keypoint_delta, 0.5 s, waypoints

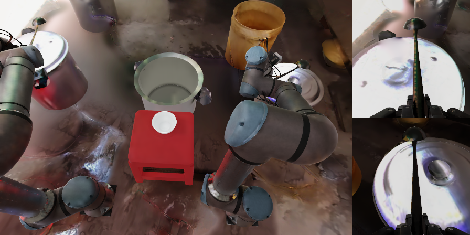R 489 776 675, 55 79 26, 47 -4 -88, 19. L -681 620 697, -6 77 63, 99 -3 12, 19. Camera 996, 1 86 50, 100 -1 0

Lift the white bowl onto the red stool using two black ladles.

R501501500506500484489501517 L498521499486501497522500503
